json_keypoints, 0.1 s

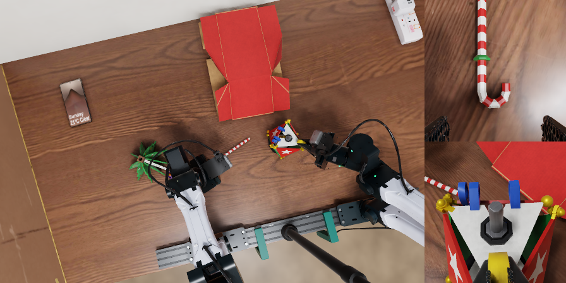R 257 -76 115, 54 68 -49, 78 -62 0, 10. L 243 216 75, 15 -43 -89, -94 -34 1, 57. Camera 209 220 1043, 12 -3 -99, -23 -97 0
{"right": {"points": [191.8, -157.9, 173.2, 245.1, -66.6, 114.6, 268.5, -85.2, 114.5]}, "left": {"points": [225.2, 268.5, 182.1, 206.6, 203.3, 75.8, 279.4, 229.7, 75.1]}}

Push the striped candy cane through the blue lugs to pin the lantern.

{"right": {"points": [190.4, -157.5, 172.0, 247.8, -70.5, 111.7, 263.4, -83.1, 111.7]}, "left": {"points": [226.9, 270.3, 181.7, 208.4, 209.7, 72.6, 281.5, 236.7, 73.0]}}
